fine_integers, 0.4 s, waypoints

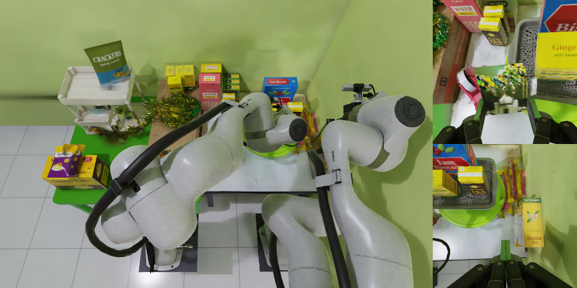R 294 -395 405, 47 0 -88, 0 -100 0, 0. L 385 -136 258, 55 23 -80, 15 -97 -18, 61. Camera -176 17 1143, 47 1 -88, 0 -100 -1
29389,-39484,40529,30457,35,7587,0,38508,-13645,25818,-27861,-1260,-8719,6078

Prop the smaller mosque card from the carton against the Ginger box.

29388,-39479,40537,30458,18,7584,0,40013,-18475,23640,-26930,-412,-14439,4588
